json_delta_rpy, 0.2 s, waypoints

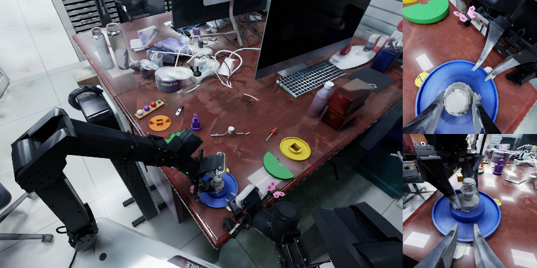R 256 -48 20, 41 87 -28, 91 -42 4, 25. L 282 16 32, 18 -68 -71, -97 -26 1, 44. Camera -43 -61 654, 61 24 -75, 36 -93 0

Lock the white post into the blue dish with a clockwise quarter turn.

{"right": {"position": {"x": -3.8, "y": -3.5, "z": -12.3}, "rotation": {"roll": -1.6, "pitch": 2.6, "yaw": -0.5}}, "left": {"position": {"x": -1.3, "y": 0.3, "z": -1.1}, "rotation": {"roll": 0.7, "pitch": -0.2, "yaw": -10.1}, "grip": 0.00}}
